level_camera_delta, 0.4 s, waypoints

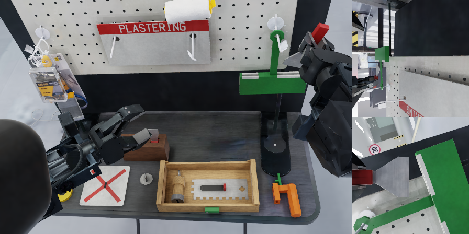R 224 503 591, 2 14 99, -94 -34 7, 21. L -143 612 506, 84 0 55, 0 -100 0, 79. Camera 883, -9 76 64, 99 12 0

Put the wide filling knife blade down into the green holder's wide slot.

R495501500502499499485 L500500500500500500501
